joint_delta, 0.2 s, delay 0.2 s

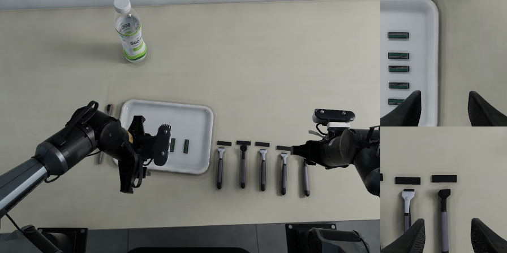R joints -5 72 -32 0 45 2, 205 -323 95, 20 -3 -98, -11 -99 1, 46. L joints -38 86 -54 -17 57 67, 186 86 137, -2 -26 -96, -99 13 -1, 48. Camera -6 -13 863, 36 0 -93, -2 -100 -1

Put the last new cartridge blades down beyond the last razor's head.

R498495496503505496499 L500500500500502500499
